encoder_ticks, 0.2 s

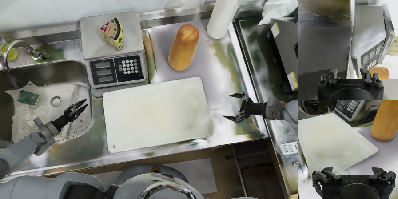R joints -138 -14 77 94 57 2 -52, 440 -262 347, 20 74 -65, 97 -26 0, 102. L joints 100 -7 1 -82 -142 18 58, 392 406 252, 80 -57 -19, 16 -11 98, 62. Camera 87 41 1405, 30 4 -95, 13 -99 0
474,1885,2924,3120,2700,2076,1460,102,3181,1963,2061,1115,428,2248,2711,62

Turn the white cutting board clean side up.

468,1744,2864,3044,2701,2146,1444,102,3181,1963,2061,1115,428,2248,2711,63
